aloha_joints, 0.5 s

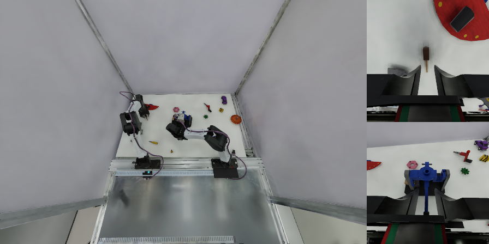R joints 63 115 75 -6 66 43, 336 32 117, 94 -17 -30, -17 -99 1, 45. L joints 9 127 100 -47 -5 -15, 453 384 36, 26 12 -96, 42 -91 0, 36. Camera -146 2 970, 49 1 -87, -1 -100 -2
[0.166, 2.221, 1.748, -0.816, -0.082, -0.255, 0.42, 1.095, 2.008, 1.302, -0.100, 1.154, 0.752, 0.52]

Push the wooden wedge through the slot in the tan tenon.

[0.171, 2.259, 1.736, -0.798, -0.077, -0.254, 0.25, 1.095, 2.008, 1.302, -0.100, 1.154, 0.752, 0.52]
